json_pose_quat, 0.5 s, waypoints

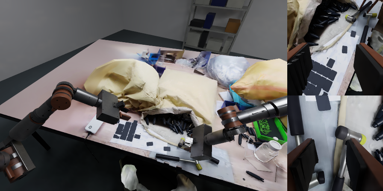R 499 -241 90, 30 32 -90, 93 -29 21, 30. L 582 69 244, 15 -73 -66, -98 -20 0, 41. Base. Camera 152 -2 751, 74 -2 -67, -1 -100 1
{"right": {"position": [0.499, -0.241, 0.090], "rotation": [0.036, -0.774, -0.593, -0.220], "gripper": 0.030}, "left": {"position": [0.582, 0.069, 0.244], "rotation": [0.260, 0.707, -0.577, 0.316], "gripper": 0.041}, "base": [0.000, 0.000, 0.000]}

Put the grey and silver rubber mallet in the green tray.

{"right": {"position": [0.518, -0.288, 0.074], "rotation": [0.088, -0.859, -0.472, -0.179]}, "left": {"rotation": [0.260, 0.707, -0.576, 0.317], "gripper": 0.040}, "base": [0.000, 0.000, 0.002]}
